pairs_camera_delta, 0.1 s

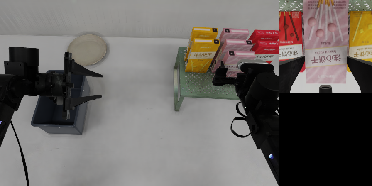R 310 -90 644, 6 -71 70, -100 -5 4, 87. L -110 -18 528, 97 2 23, -1 100 -8, 50. Camera 784, -1 -48 -88

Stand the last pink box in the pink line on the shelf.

R: position x=+1 y=-5 z=-6 rotation rx=+1.6 ry=+0.0 rz=+0.0 grip=+1 | L: position x=+0 y=+0 z=+0 rotation rx=+0.0 ry=-0.1 rz=-0.1 grip=+1
